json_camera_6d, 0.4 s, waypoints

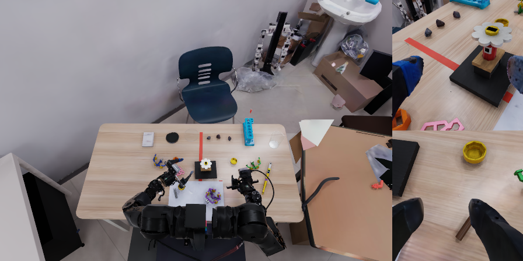R 214 240 1215, -22 -35 91, 97 -16 18, 38. L -48 187 1206, 76 -47 46, 63 71 -32, 80. Camera 1249, -2 -53 -85
{"right": {"position": [0.214, 0.240, 1.215], "rotation": [-0.081, -0.923, -0.377, 0.972, -0.158, 0.176], "gripper": 0.038}, "left": {"position": [-0.048, 0.187, 1.206], "rotation": [0.172, -0.530, -0.831, 0.629, 0.708, -0.321], "gripper": 0.080}}

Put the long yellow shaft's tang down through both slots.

{"right": {"position": [0.334, 0.275, 1.205], "rotation": [0.184, -0.960, -0.213, 0.971, 0.211, -0.115], "gripper": 0.037}, "left": {"position": [-0.048, 0.187, 1.206], "rotation": [0.171, -0.529, -0.831, 0.628, 0.708, -0.322], "gripper": 0.080}}
